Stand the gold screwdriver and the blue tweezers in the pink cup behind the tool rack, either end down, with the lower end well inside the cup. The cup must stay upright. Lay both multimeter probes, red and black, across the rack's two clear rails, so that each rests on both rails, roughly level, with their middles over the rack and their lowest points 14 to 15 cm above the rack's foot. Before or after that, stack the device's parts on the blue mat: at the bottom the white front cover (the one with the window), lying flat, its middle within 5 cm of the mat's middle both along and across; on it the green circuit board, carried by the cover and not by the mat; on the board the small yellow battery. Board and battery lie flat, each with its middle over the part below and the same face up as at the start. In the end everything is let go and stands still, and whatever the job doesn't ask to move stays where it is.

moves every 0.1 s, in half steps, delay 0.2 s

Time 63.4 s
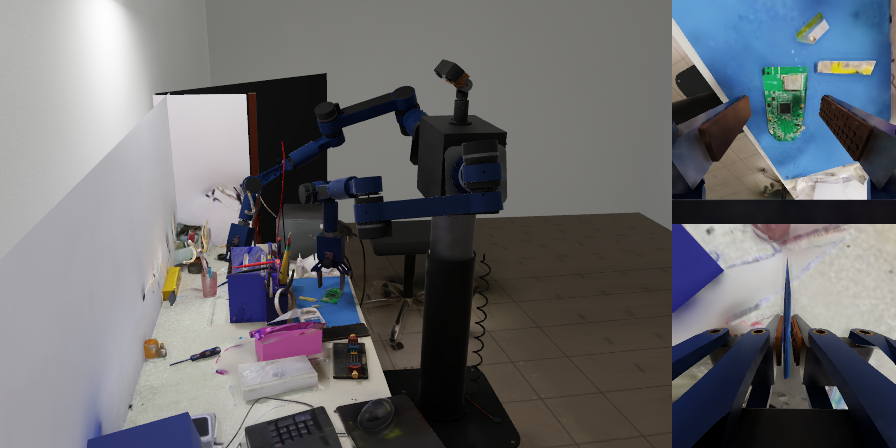C520 R409725735477591465418501557008 L497719700501600499405502530067

R494478501
R492478501
R494480501
R496488500
R498496500
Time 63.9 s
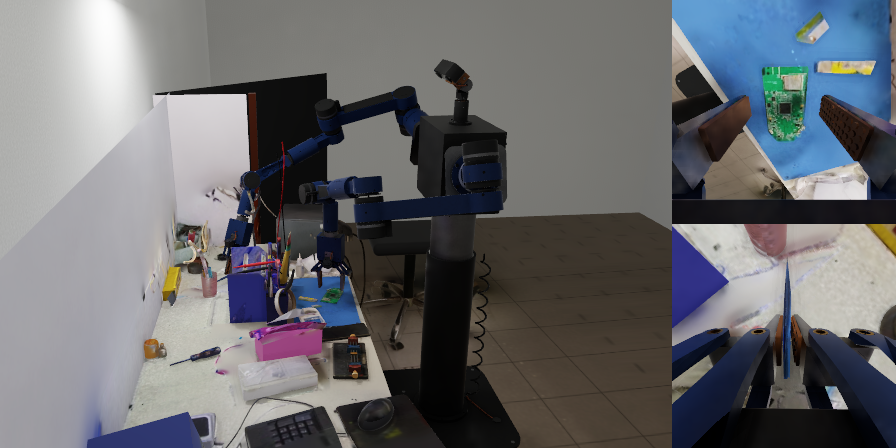C520 R407720736476591465418501557008 L497719700501600499405502530067

hold
hold
R496490504
R493482507500498502493
R491474511497496506493
R490466515497496508493
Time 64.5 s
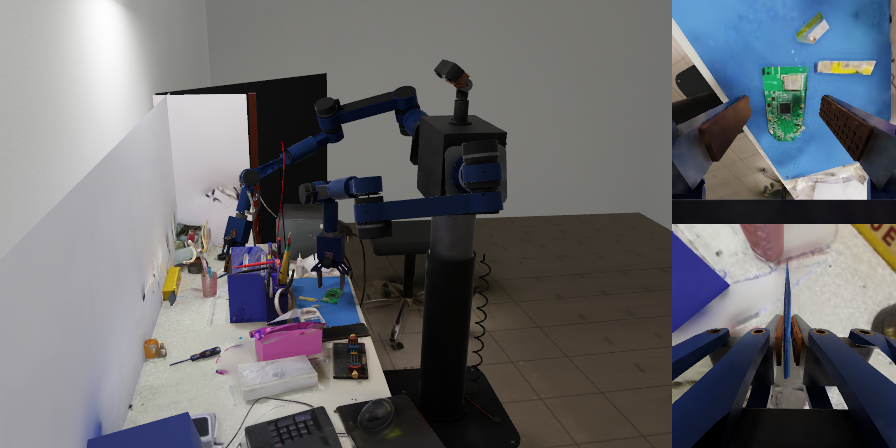C520 R407718736476591465418501557008 L497719700501600499405502530067

R492462515497494510493
R493460513497492514493
R497460512498492516493
R501460508499490514493
R501460506498488516493
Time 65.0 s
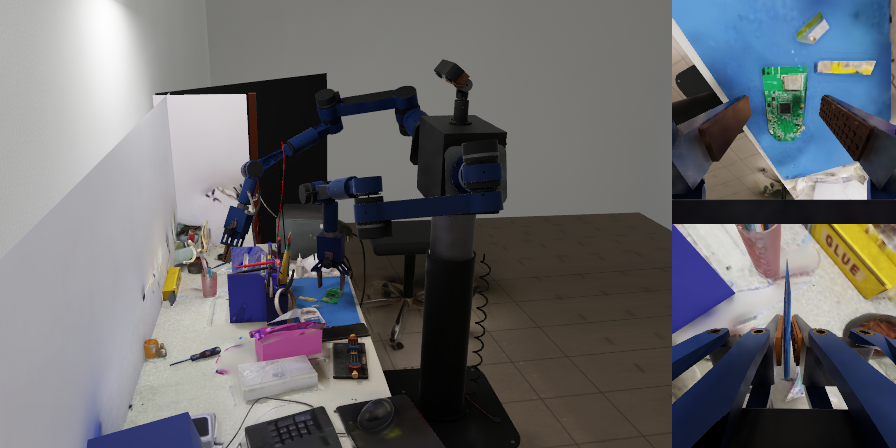C520 R405709739470587461415494552008 L497719700501600499405502530067

R502462504498488518493
R506464503498486520493
R506466501500484520493
R506468499502482520493
R506470497504482522493
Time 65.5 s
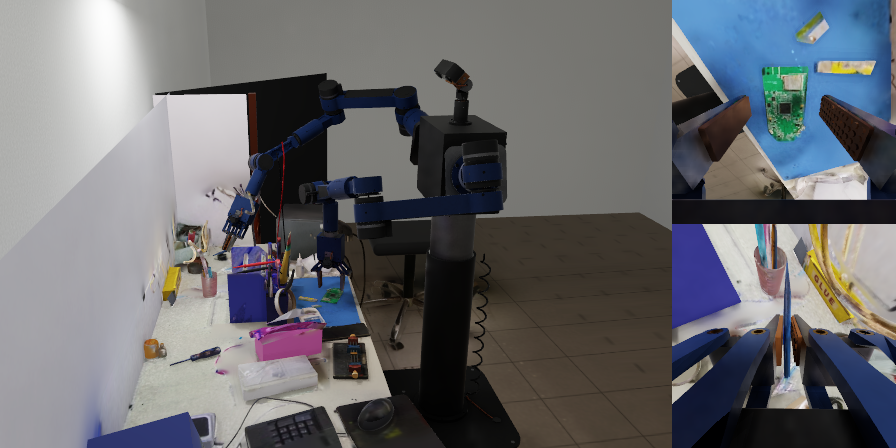C520 R406698739461580455411479541008 L497719700501600499405502530067

R504476496506482523493
R502476496506480525493
R502480496507480527493
R502486498512478525493
R500488496514476525493
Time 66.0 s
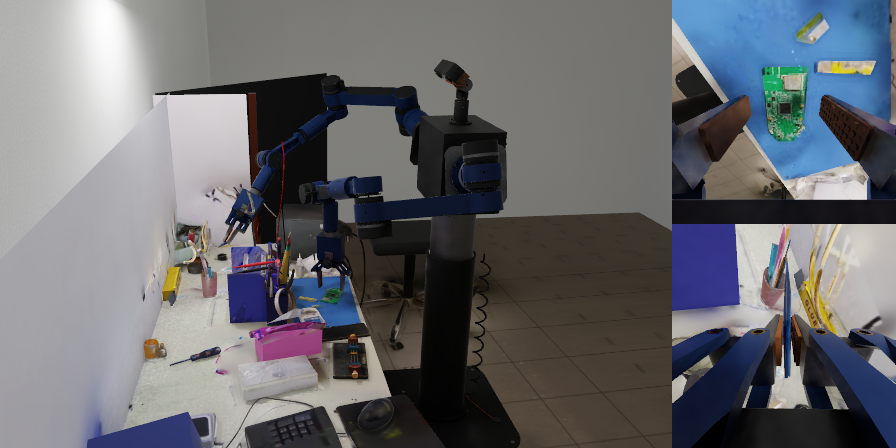C520 R406690737451571450413454520008 L497719700501600499405502530067

R498490498513478527493
R498494498516478526493
R498496498518478526493
R498496496520478526493
R498498496520478524493
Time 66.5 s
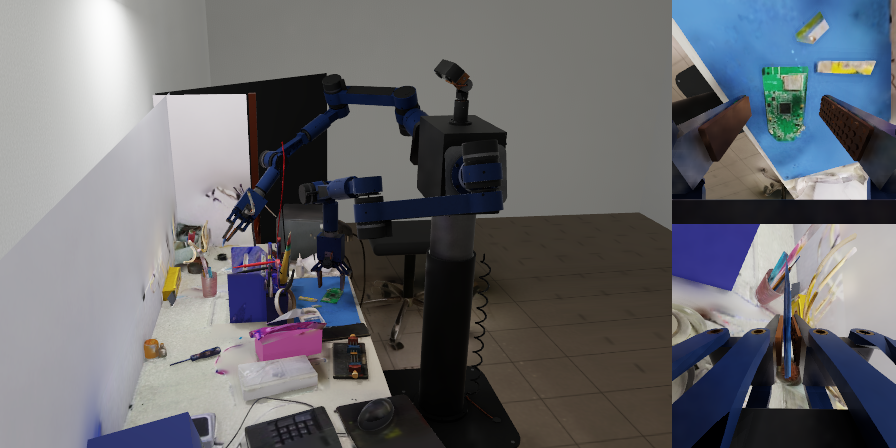C520 R405688737445566449425435496008 L497719700501600499405502530067

R496498496520478524493
R494500495520478524493
R497500492520478524493
R497500492520478524493
R495498491520478524493
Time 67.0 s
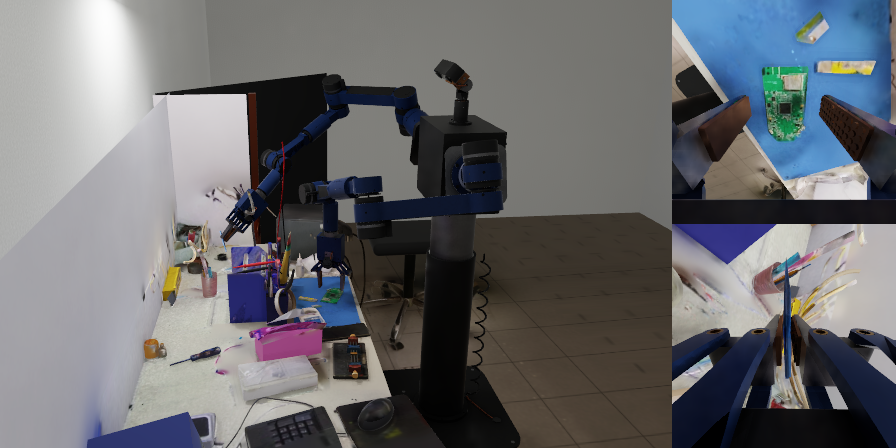C520 R404688736441563449446422467008 L497719700501600499405502530067

R497498492522478524493
R497498490522478524493
R495498487522480522493
R495498485522480522493
R495496485520480524493
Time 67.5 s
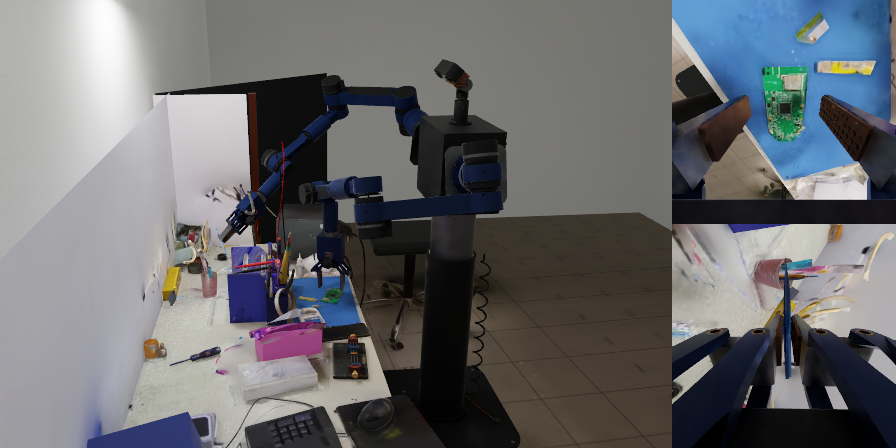C520 R403687734438559449474423442008 L497719700501600499405502530067

R495498485520480522493
R493496485522480522493
R494496483522482522493
R494496481520482522493
R494494479520482524493
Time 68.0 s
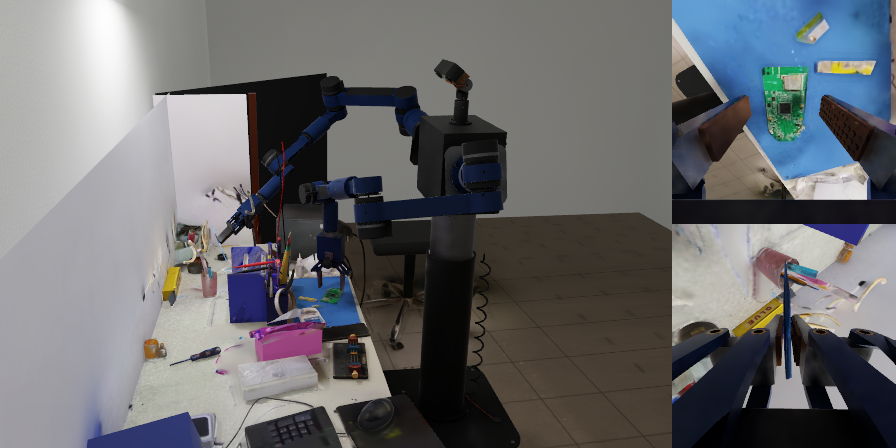C520 R401686729435555448506436423008 L497719700501600499405502530067

R494494479520484524493
R494492477520484522493
R494494477520484522493
R492494475518484522493
R492492475518484522493
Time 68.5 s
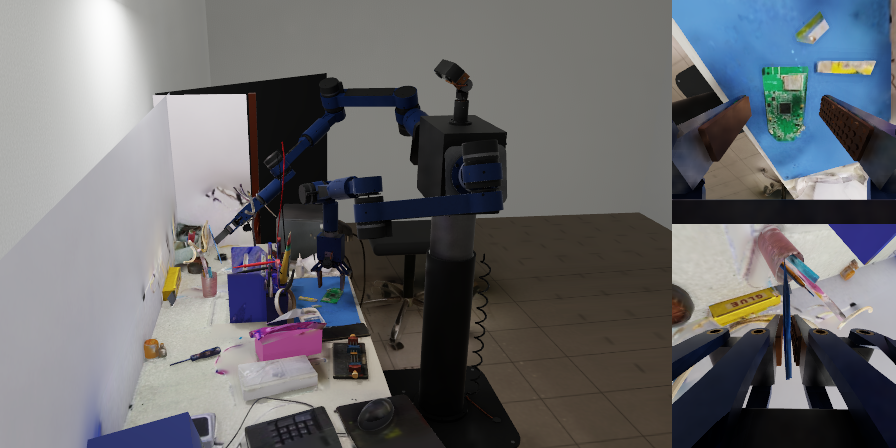C520 R399684723431550448532456416008 L497719700501600499405502530067

R494492477518488522493
R494492475516488522493
R498494478510490517493
R498496484509492513493
R499498488507494509493
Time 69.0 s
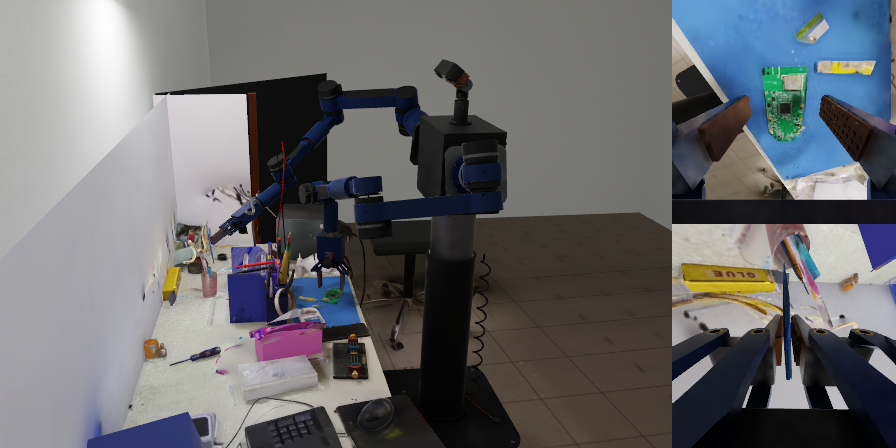C520 R397682718428545447548476415008 L497719700501600499405502530067

R499498490505498507493
R499498494
hold
hold
hold
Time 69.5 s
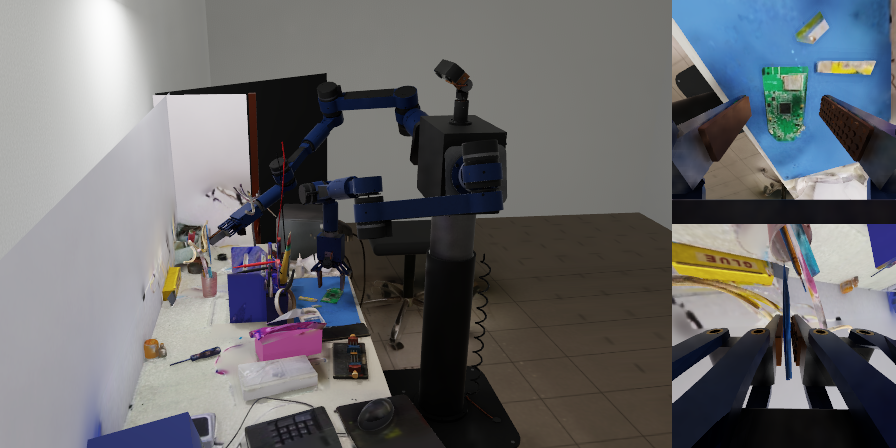C520 R396681715427543447552484416008 L497719700501600499405502530067

R496508496500496500493
R491516489502492500493
R489522489502494498493
R489526489500494498493
R495530493
R498534498
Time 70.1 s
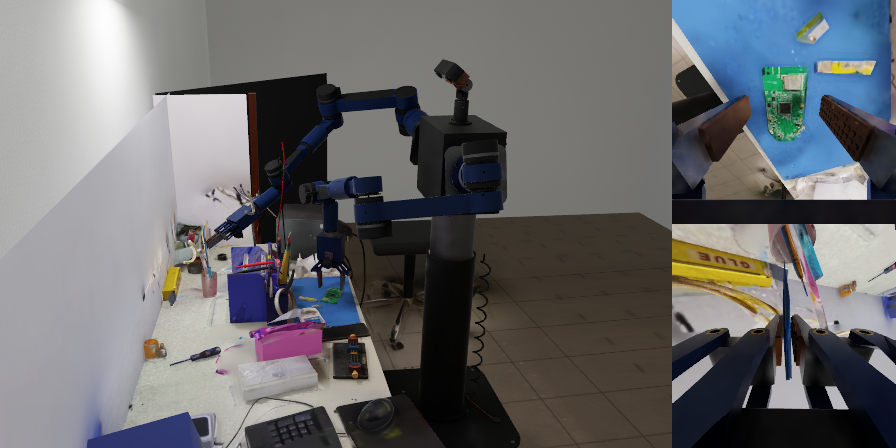C520 R394684713430543444556485418008 L497719700501600499405502530067

R502532498
R502532500
R502530502
R504526500
R504520500
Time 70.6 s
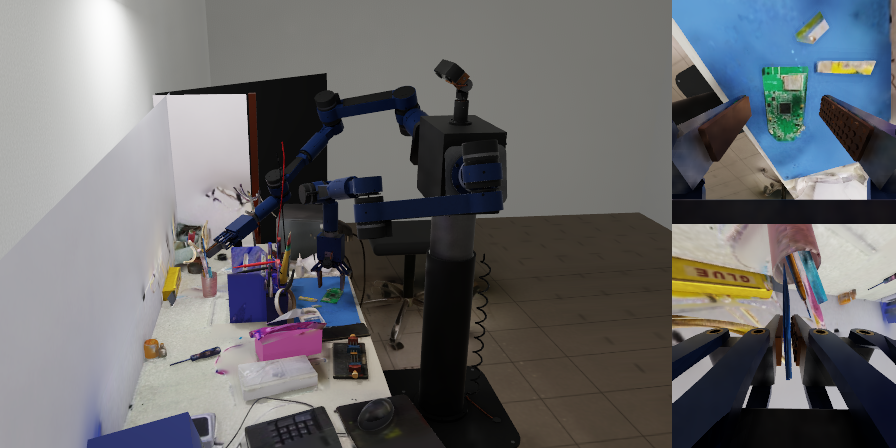C520 R393693713430544443556484419008 L497719700501600499405502530067

R502516500
R502512498
R502510498
R500506500
hold
